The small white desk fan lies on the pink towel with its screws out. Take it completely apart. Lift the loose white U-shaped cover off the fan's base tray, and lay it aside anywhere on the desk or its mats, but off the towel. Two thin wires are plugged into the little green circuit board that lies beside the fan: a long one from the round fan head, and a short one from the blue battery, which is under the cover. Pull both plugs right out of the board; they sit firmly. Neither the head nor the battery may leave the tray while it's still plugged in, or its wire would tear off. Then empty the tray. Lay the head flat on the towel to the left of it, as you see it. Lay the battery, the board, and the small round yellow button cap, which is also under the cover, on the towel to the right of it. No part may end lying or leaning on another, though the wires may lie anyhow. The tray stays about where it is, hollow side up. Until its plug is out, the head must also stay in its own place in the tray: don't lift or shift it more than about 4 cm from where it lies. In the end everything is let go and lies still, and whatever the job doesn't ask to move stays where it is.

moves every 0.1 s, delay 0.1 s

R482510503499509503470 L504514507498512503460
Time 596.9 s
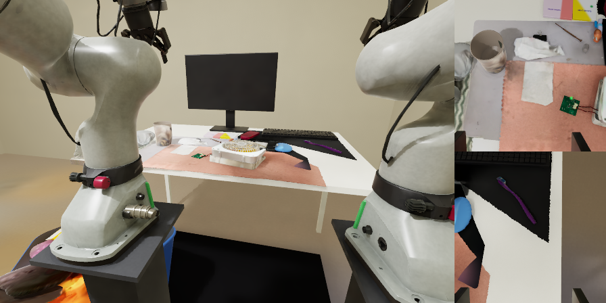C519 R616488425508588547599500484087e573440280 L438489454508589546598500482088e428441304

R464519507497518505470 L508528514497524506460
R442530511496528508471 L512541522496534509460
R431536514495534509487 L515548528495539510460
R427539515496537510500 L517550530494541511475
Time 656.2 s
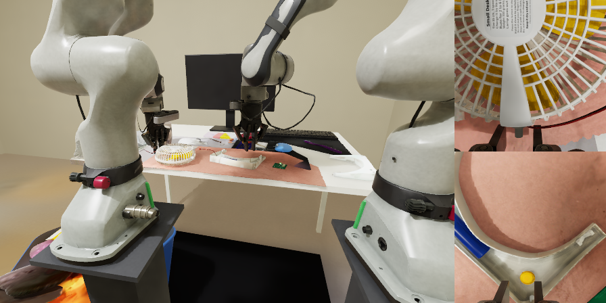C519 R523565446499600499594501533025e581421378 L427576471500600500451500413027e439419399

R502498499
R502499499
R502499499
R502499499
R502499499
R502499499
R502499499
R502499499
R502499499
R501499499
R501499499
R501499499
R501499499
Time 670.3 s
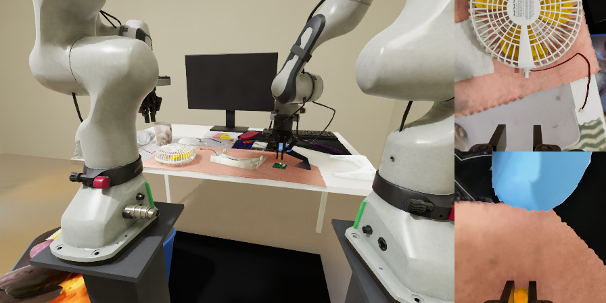C519 R556580463498600499597502478019e591429389 L421543474500600500451500413027e430413373

R500502500501500498510
R500485500500500499508
R500468501
R494452499499501499540
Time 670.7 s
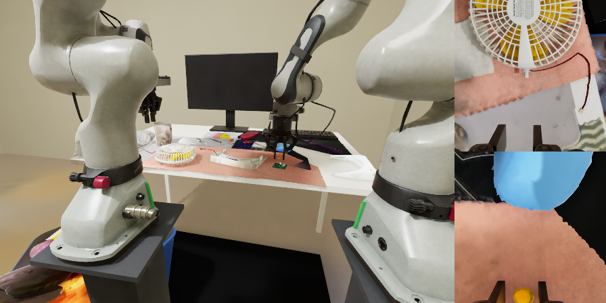C519 R556580463500600500597500478032e590428389 L421543474500600500451500413027e430413373

R489439494498501498540
R466446486493505493540
R445459479489508489540
R425475476486511487530
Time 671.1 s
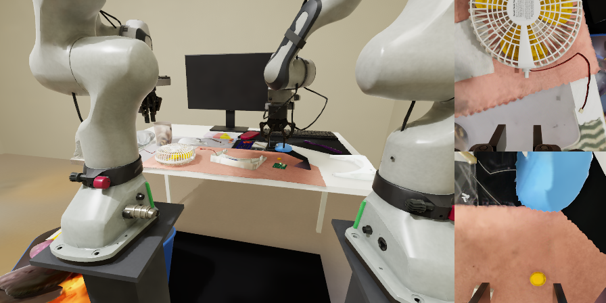C519 R550567464505600497597495475064e587425384 L421543474500600500451500413027e430413373

R413486477484512486518
R411495481483513486505e455537541
R412502486483513486500e450551550
R421507491483512488500
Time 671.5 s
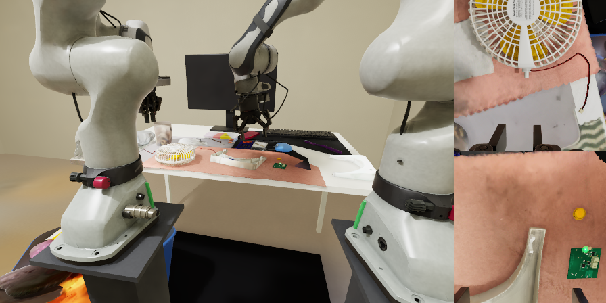C519 R526559456520596483590475465087e576429388 L421543474500600500451500413027e430413373

R428509493484512490500
R448516495489509496500
R465521497494506501500
R482524496499502505500
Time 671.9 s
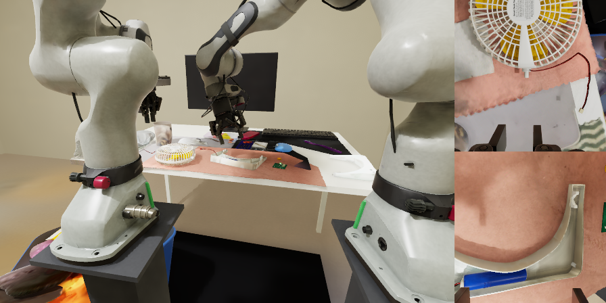C519 R505563454529591472583461459087e563442398 L421543474500600500451500413027e430413373

R494522495502500507500
R498513495502500506500
R502505493501499504500
R504498493
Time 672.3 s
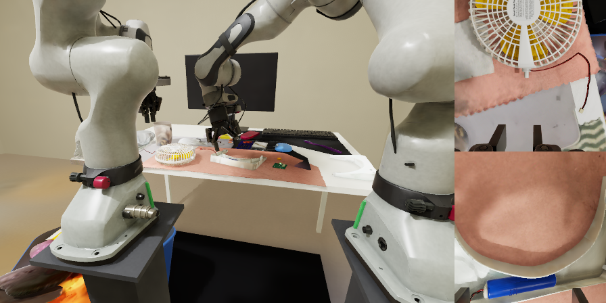C519 R501570454525593473584465457087e561446401 L421543474500600500451500413027e430413373

R504495494
R505494494
R505494494
R505494494
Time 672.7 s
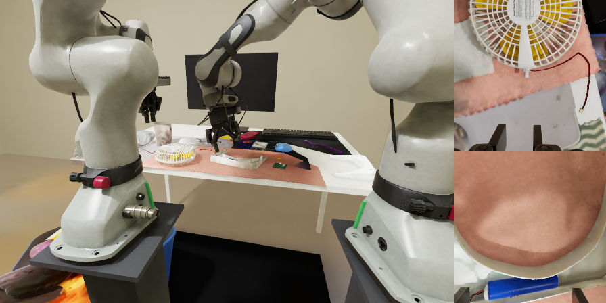C519 R502571454524593474584466457087e561445400 L421543474500600500451500413027e430413373

R503494494
R501495495
R499497497
R498500498
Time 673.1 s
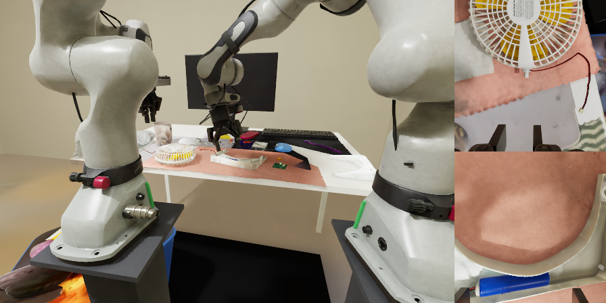C519 R503569453524594474584467457087e563443399 L421543474500600500451500413027e430413373

R498501500
R498502500
R498501500
R498501500
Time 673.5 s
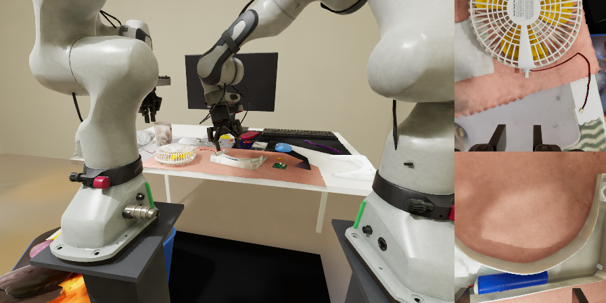C519 R503569453524594474585467458087e563443399 L421543474500600500451500413027e430413373

R498501500
R498501500
R498501500
R498501500
R498501500
R498501500
R498501501
R498501501
R499501501
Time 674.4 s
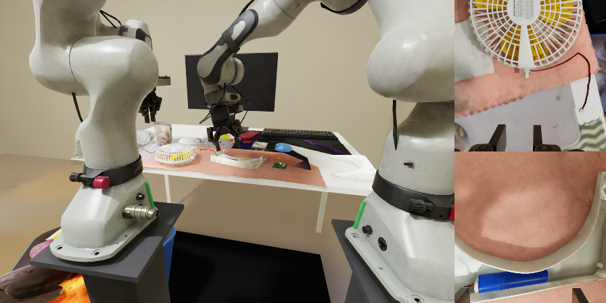C519 R503569452523594473585467458087e563443399 L421543474500600500451500413027e430413373

R499501501
R498506502501500501500
R497510503502500502500
R498514503503500503500
R500517502504500503500
R502517499504500503500
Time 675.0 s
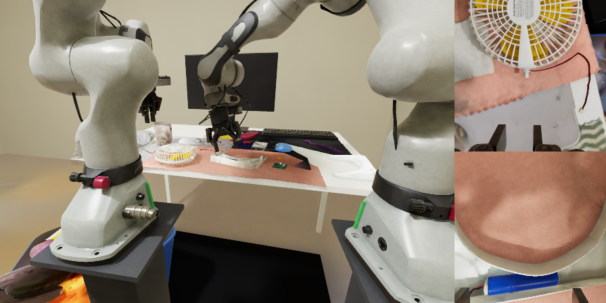C519 R501571454520595475585470457087e563444400 L421543474500600500451500413027e430413373

R504516498504499502500
R505515497505499501500
R506514498505499501500
R506510498505499500500
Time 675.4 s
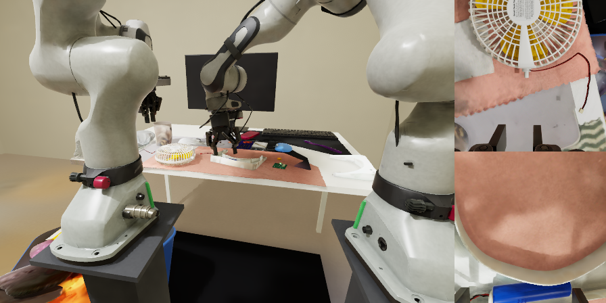C519 R500576454516596477586475456087e564444400 L421543474500600500451500413027e430413373

R507506498504499499500
R508502499503498498500
R508500500503498497500
R510500498503498498500
